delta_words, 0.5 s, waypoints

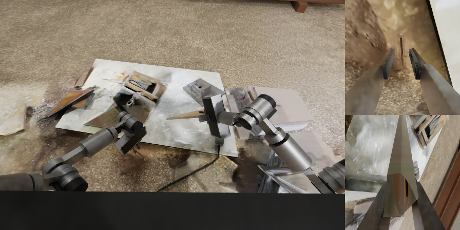R 128 607 449, -24 73 64, -27 -68 68, 9. L -206 851 380, 0 100 -1, 63 1 78, 24. Base. Camera 874, -1 81 59, 100 1 0

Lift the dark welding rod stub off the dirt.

R up 1 tipaway 0 close 9 L left 12 down 18 away 7 ccw 2 close 1
